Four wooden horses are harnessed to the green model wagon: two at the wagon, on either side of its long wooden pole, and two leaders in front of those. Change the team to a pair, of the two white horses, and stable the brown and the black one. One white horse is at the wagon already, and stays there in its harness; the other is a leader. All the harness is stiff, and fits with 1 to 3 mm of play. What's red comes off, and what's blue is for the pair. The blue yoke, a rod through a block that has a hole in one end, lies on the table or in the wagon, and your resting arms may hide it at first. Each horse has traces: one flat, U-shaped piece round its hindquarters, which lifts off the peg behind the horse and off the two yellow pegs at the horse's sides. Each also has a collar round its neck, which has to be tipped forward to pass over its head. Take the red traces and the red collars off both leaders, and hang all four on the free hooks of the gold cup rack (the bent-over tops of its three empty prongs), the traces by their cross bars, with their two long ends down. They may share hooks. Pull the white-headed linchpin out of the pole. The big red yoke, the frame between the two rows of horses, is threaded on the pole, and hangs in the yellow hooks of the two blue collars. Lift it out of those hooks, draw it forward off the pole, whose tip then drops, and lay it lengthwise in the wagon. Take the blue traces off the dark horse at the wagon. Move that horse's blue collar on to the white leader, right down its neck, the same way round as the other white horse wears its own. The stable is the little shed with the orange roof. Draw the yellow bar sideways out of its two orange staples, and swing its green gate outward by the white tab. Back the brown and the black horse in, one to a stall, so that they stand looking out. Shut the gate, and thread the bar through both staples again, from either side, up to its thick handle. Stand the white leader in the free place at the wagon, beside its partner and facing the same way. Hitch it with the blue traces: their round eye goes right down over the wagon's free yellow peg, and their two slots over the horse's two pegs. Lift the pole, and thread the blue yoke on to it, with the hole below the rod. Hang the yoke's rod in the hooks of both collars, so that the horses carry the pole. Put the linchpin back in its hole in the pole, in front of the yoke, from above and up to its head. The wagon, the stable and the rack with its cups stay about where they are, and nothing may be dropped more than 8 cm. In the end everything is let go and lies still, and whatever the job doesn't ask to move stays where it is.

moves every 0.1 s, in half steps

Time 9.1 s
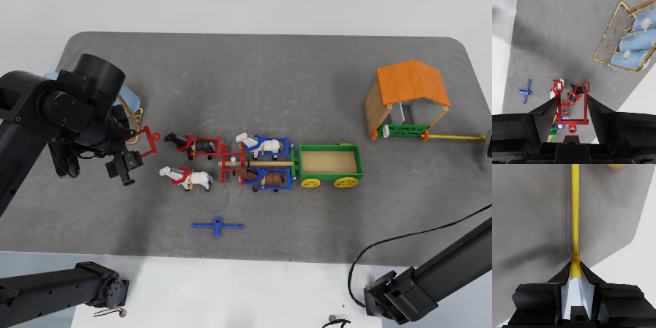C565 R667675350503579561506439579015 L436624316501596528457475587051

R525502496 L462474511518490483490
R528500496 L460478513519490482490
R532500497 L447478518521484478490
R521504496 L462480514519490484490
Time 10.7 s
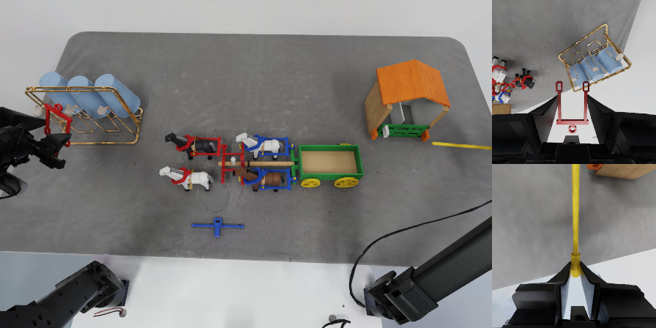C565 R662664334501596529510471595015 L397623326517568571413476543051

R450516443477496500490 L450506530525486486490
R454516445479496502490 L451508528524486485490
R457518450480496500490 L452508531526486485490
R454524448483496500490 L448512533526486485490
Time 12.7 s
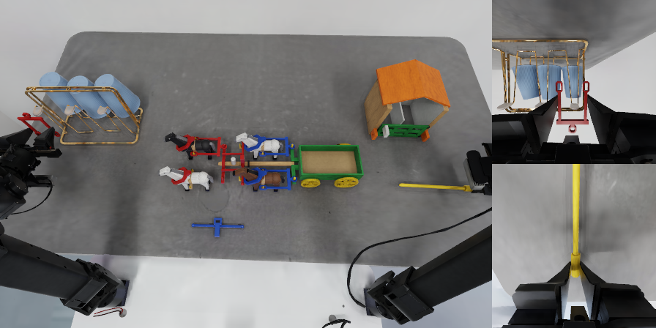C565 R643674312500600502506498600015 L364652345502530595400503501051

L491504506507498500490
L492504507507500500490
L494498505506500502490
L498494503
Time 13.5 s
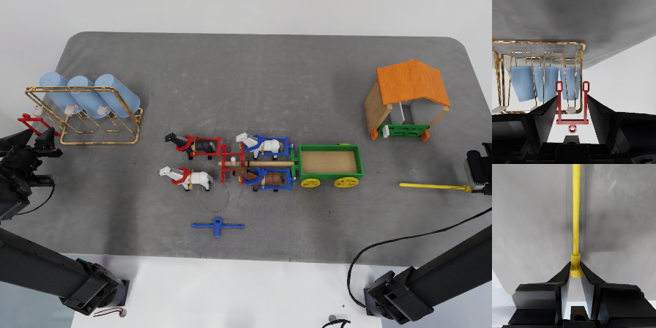C565 R643674312500600502506498600015 L362653346501528596400504500051

L500494500
L503496500
hold
hold
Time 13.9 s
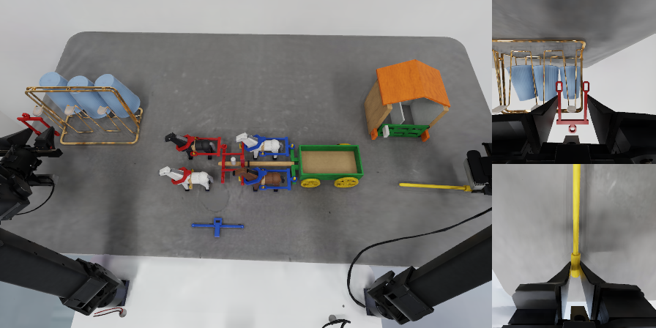C565 R643674312500600502506498600015 L363653346501527596400503500051

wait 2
R501512498 L500498513
R503522500501500498490 L501496526
R503524500 L500498533
R503520500 L498502529
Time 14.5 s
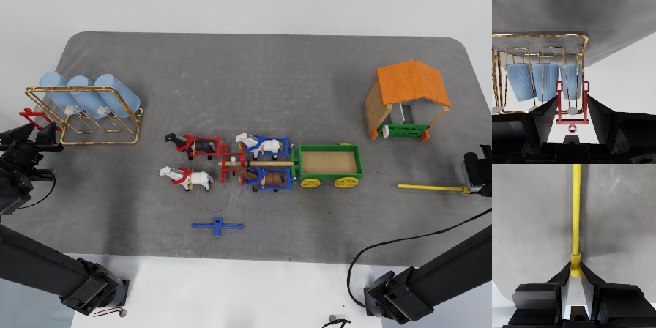C565 R643677312501600503506497600015 L363652350502526596400503501051

R503516500 L497502520
R503512500 L497500520
R501512498 L498500519
R500512500 L498502519
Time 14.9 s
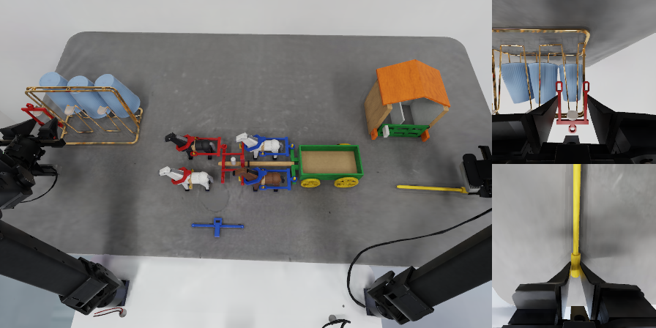C565 R643678312501600503506497600015 L363652353502526596400503501051

R500510500 L498502516
R500508500 L499508512
R500508500 L498512509
R500508500 L498508506
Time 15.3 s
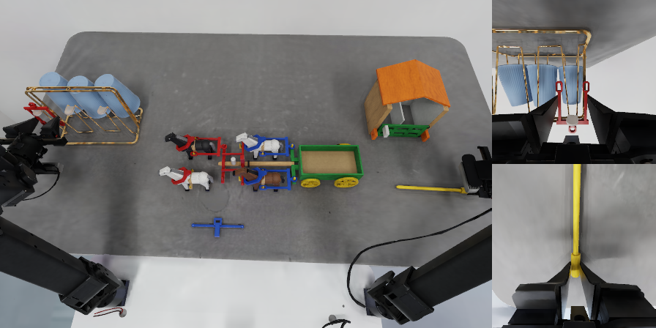C565 R643679312501600503506497600015 L363654355502527596400504501051

R500506500 L498502506
R500502500 L498502503
hold
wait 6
R501500498500500500514 L500500500498500499514
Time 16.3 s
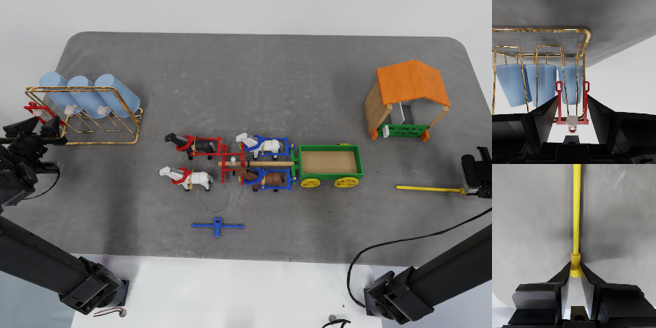C565 R643679312501600503506497600016 L363654355502527596400503501053

R501500498500500500512 L502500501498500499509
R500500500500500500509 L502500501500500500505
hold
hold
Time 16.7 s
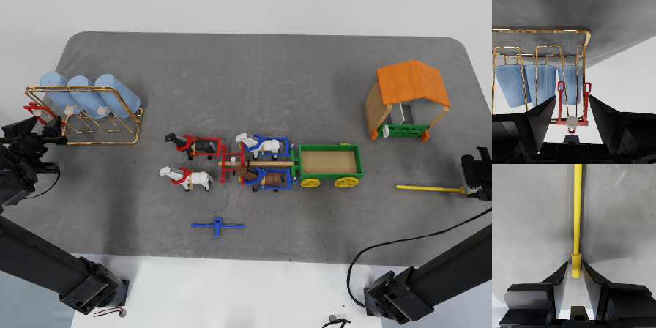C565 R643679312501600503506497600026 L363654355501527596400503500061

hold
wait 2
R497472500
R493444502500504500500
R475446514505520504500 L499496484
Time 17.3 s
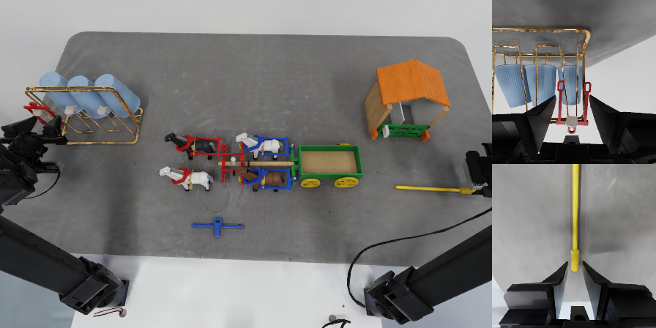C565 R643673313501600504508496600026 L363654355501527596400503500061

R456466525508534509500 L500494470
R447484530510542513500 L502492451
R446488532510544513500 L506494439497504500500
R453488530509542512500 L527482448491510508500
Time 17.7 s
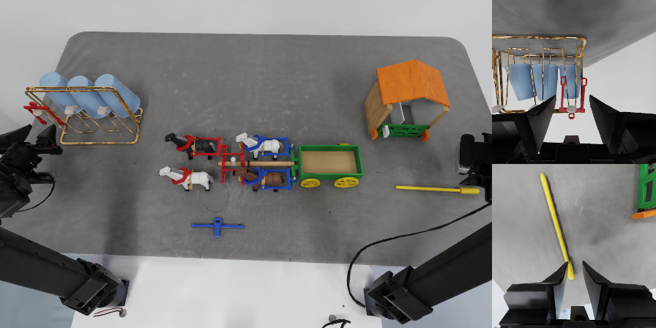C565 R634670318497600509531492595026 L363651346501527596400503500061

R458488529510540510500 L550470460484518515500
R466490525508532509500 L553472472484518515500
R465488526510534507500 L559480475479520514500
R460488530511536508500 L564480475476522519500
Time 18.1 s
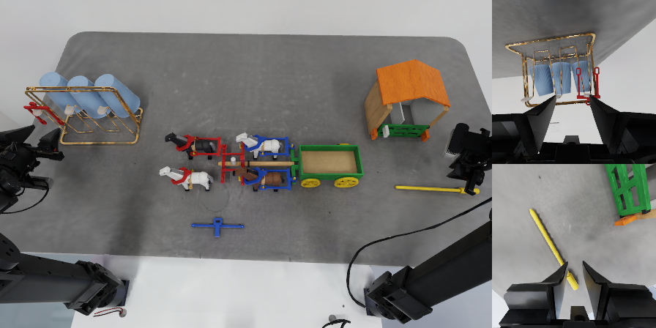C565 R627669322495599514551490585026 L373645341508537592401493512061

R469488524510530507500 L550484480482516517500
R467488528511532508500 L552492481480516517500
R462488531511538508500 L560488480477520520500
R470490527510528507500 L545488484482516517500
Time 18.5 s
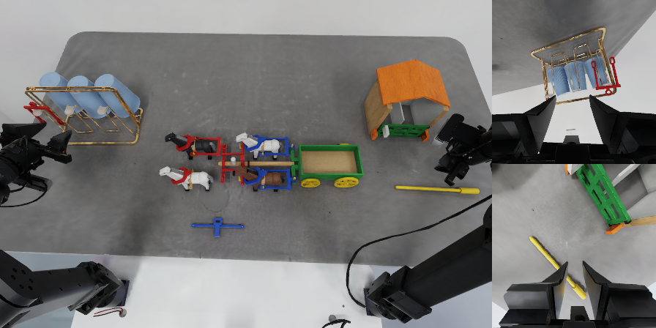C565 R620667326494598520567489573026 L384641338514549586404484525061

R468488529510530507500 L548494483481516518500
R464488531511538508500 L559494482478518523500
R472488527510526507500 L545492486485514516500
R471488528510528507500 L544496485482514517500
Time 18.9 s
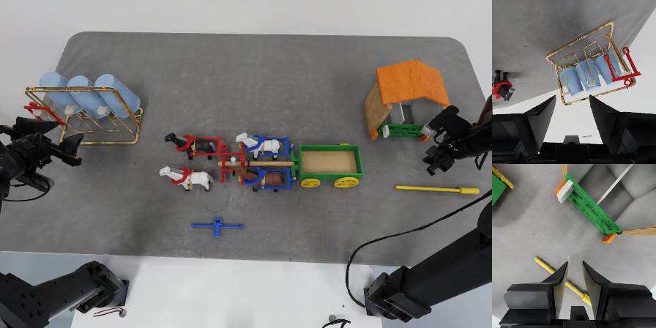C565 R614666330494597525579490560026 L393639336517560579410478536061

R464486531511538508500 L556496485477518520500
R453482540514544508500 L571490486475524526500
R454482541516546509500 L569498482472524527500
R457484540514546511500 L568502483472522527500
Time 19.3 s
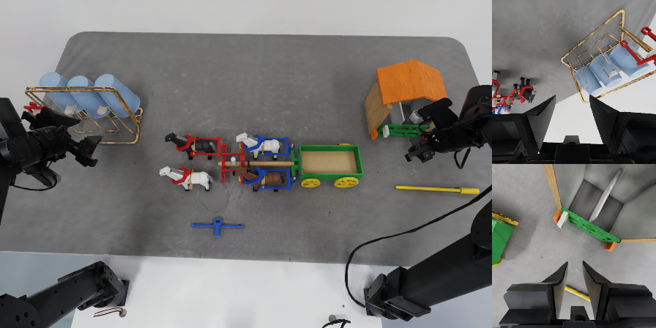C565 R604664336495595532592492538026 L407637334519573566421472554061

R460484540513548510500 L568504483474522528500
R460482540514548508500 L565506487474522528500
R460482540514548508500 L564508488473522530500
R462480541516548509500 L563510490473522530500
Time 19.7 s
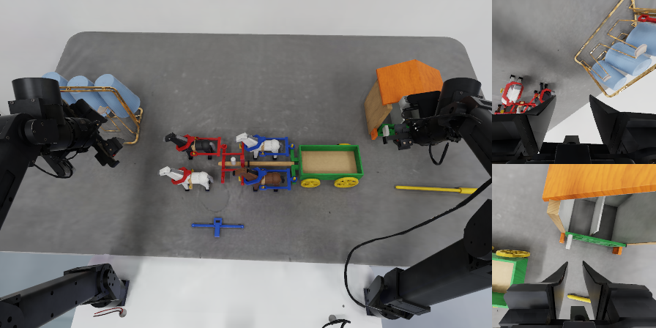C565 R595662342500592538599496511026 L421638333515585551436469570061

R462480541516548509500 L561512489474522528500
R480484530511532506500 L562516491472522527500
R498490516507516500500 L560518493471520528500
R508492509504506498500 L559520495473520530500
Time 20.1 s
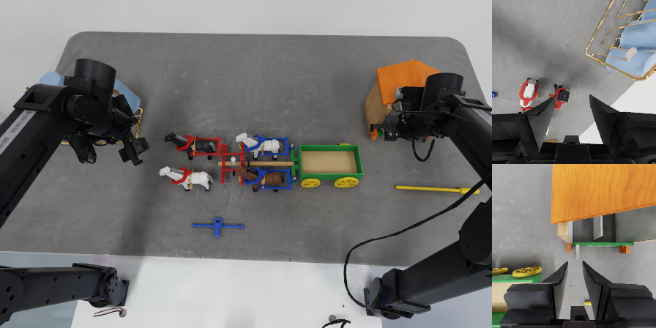C565 R590661345503591541600499495026 L435640334507594534454473584060

R507492510505504496500 L558522496473520530500
R506492509505502496500 L560524497474520528500
R506492509 L557528498474522528500
R504494505 L529518494483514520500
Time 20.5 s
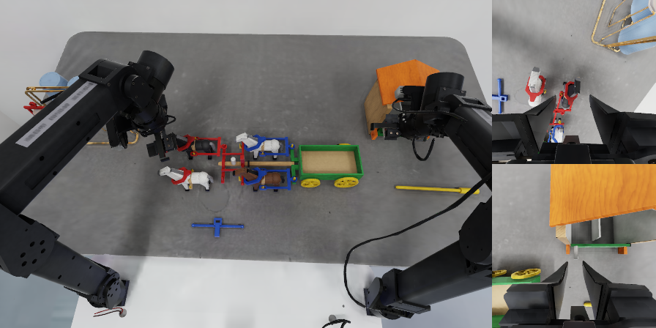C565 R591661346504590542600499494026 L448645335497598520470480593060

R502496504 L527518498483512522500
L539522504481516526500
L534524498483514520500
L527526498482514521500
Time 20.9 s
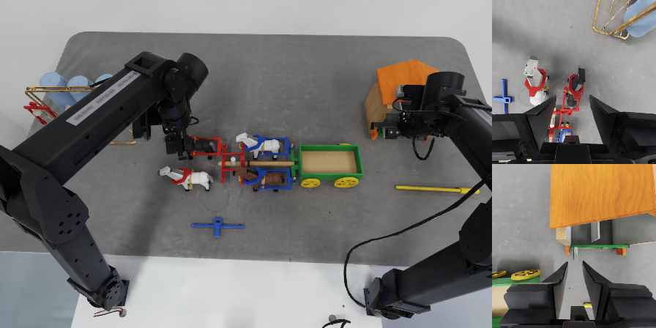C565 R591660346504590543600498494026 L456649337488599511481487597060

L529524504482514521500
L533530502482516521500
L521524498484514518500
L512518501487510518500
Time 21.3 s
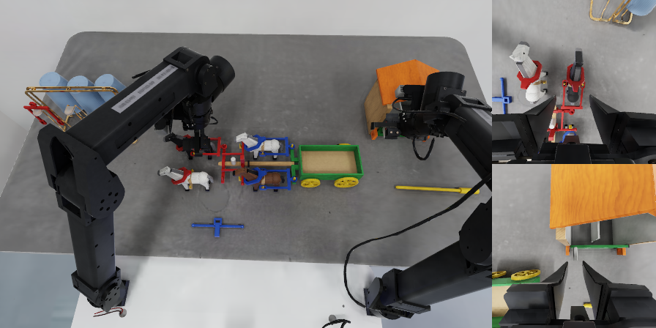C565 R591660346504590543600498494026 L464654339480598504490494599060

L509518502489508514500
L504516498490508513500
L502510497492508511500
L500508497492506511500
